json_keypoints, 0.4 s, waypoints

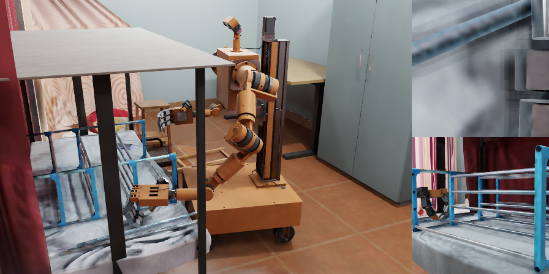R 321 -323 216, -5 99 12, -59 -12 80, 114, tips -130 -31 146, -226 -161 109, -204 -194 105, -174 -219 94. L 570 544 30, -12 -21 -97, 77 59 -22, 35, tips -135 61 127, -130 103 125, -106 129 125, -84 154 107. Base. Camera 588 2128 964, -17 -92 -34, -98 18 0
{"right": {"points": [326.5, -442.0, 202.4, 360.2, -314.7, 162.9, 281.1, -331.1, 269.7], "thumb": [-130.4, -30.8, 146.5], "index": [-225.5, -161.2, 109.3], "middle": [-203.7, -194.2, 105.2], "ring": [-174.5, -219.2, 93.9]}, "left": {"points": [584.4, 568.6, 146.9, 591.4, 560.0, 24.2, 548.8, 527.3, 36.5], "thumb": [-135.1, 61.3, 126.8], "index": [-130.5, 103.1, 125.2], "middle": [-105.8, 128.8, 125.0], "ring": [-84.3, 154.4, 106.7]}, "base": [0.0, 0.0, 0.000]}

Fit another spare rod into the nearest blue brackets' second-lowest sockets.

{"right": {"points": [327.2, -441.4, 201.2, 361.0, -314.1, 162.1, 282.0, -330.6, 268.5], "thumb": [-131.2, -31.4, 146.0], "index": [-224.9, -160.8, 109.7], "middle": [-203.4, -194.0, 105.3], "ring": [-174.0, -218.9, 94.2]}, "left": {"points": [563.0, 563.6, 146.6, 569.5, 553.5, 24.2, 527.7, 521.3, 36.6], "thumb": [-135.3, 61.2, 126.9], "index": [-130.4, 103.0, 125.2], "middle": [-105.7, 128.7, 124.9], "ring": [-84.3, 154.5, 106.6]}}
